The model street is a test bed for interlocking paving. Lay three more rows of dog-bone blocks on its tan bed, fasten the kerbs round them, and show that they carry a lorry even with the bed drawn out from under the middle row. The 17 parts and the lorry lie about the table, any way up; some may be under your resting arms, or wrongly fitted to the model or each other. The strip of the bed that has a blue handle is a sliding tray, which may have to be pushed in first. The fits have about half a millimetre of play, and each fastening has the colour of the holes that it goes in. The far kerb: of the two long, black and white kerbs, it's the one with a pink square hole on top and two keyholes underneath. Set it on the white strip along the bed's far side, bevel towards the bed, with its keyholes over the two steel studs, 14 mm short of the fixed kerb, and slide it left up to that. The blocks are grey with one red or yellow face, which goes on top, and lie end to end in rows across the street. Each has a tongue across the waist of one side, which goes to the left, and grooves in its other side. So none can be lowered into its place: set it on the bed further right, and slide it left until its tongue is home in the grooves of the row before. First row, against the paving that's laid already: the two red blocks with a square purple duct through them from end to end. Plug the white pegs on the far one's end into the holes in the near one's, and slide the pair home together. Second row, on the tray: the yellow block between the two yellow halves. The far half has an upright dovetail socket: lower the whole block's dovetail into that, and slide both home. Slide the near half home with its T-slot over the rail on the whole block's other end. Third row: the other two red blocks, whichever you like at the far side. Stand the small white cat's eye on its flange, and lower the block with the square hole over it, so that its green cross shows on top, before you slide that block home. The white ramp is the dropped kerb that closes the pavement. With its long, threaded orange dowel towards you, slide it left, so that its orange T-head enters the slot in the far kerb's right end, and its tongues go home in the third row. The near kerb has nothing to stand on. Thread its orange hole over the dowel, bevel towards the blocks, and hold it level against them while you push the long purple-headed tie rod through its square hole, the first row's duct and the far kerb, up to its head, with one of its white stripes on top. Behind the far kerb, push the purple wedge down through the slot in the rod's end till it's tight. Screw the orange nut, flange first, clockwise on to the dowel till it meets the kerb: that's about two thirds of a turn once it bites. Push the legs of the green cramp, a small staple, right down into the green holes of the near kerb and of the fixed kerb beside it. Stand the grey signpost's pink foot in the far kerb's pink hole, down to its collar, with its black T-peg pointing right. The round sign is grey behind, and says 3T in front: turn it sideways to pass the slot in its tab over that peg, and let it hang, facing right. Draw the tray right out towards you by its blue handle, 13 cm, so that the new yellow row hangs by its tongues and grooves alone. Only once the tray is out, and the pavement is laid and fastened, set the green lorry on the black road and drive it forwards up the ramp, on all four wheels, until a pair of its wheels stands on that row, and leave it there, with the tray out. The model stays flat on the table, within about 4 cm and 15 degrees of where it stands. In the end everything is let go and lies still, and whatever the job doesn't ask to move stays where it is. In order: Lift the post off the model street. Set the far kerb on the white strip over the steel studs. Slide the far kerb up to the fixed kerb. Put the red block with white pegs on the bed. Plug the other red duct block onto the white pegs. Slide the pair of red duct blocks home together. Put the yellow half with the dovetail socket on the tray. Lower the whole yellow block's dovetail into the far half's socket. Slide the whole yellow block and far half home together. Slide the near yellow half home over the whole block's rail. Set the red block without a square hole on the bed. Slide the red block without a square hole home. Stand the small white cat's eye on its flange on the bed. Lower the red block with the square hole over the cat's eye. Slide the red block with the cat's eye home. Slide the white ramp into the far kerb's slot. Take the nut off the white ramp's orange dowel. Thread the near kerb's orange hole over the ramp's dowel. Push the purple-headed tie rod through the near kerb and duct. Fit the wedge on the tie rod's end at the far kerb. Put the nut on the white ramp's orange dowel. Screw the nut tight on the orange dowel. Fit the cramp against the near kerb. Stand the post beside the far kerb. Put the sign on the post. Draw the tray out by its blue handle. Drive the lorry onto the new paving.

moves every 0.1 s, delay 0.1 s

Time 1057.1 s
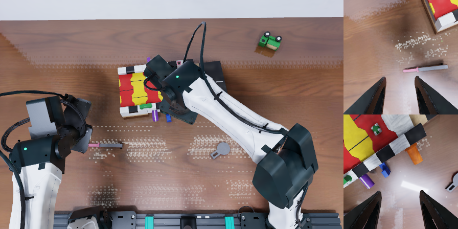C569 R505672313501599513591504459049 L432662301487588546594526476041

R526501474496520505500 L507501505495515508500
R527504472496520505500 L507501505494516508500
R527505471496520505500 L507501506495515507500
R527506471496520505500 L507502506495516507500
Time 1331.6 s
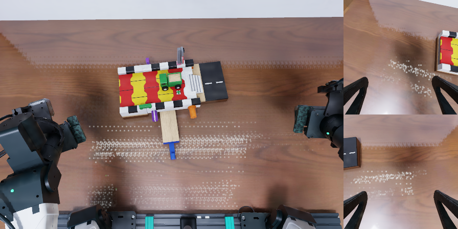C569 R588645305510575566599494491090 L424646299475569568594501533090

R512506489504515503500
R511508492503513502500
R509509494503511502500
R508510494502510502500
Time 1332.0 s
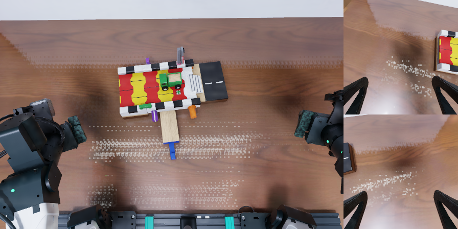C569 R591646301517572567598497479090 L424646300476569568595501533090

R508509493502510502500
R508509494502510501500
R508508495502509501500
R507506497501507501500
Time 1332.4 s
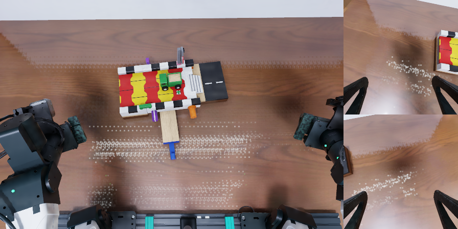C569 R592648300520571568596499473090 L424646300476569568595501533090

R506504498501506501500
R505504499500505500500
R504504499500504500500
R504504499500504500500
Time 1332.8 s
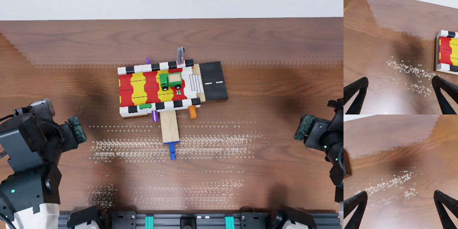C569 R593649299522570568595499470090 L424646300476569568595501533091

R503504499500503500500
R503503500500503500500
R503503500500503500500
R503503500500503500500
R503503500500503500500
R503503500500503500500
R503503499
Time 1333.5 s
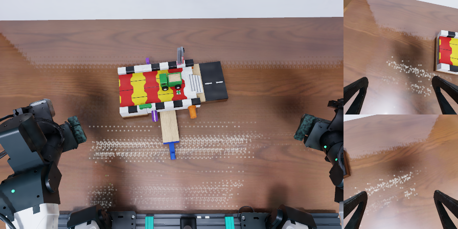C569 R593649299522570568595499469090 L424646300476569568595501533091

R502502499
hold
hold
hold
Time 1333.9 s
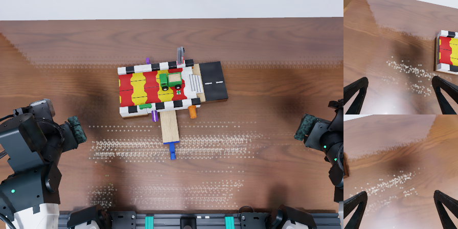C569 R594649299523570567595499468090 L424646300476569568595501533091

hold
hold
hold
hold
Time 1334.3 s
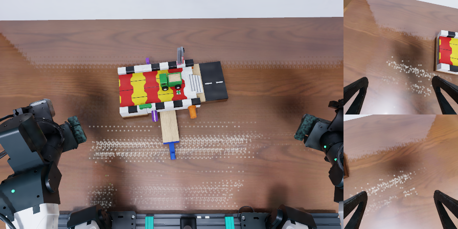C569 R594649299524570567595499467090 L424646300476569568595501533091

hold
hold
hold
hold
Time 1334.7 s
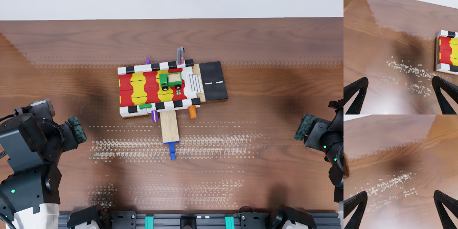C569 R594649299524570567595499467090 L424646300476569568595501533091

hold
hold
hold
hold
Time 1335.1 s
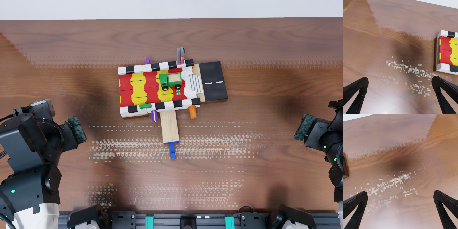C569 R594649299524570567595499467090 L424646300476569568595501533091

done
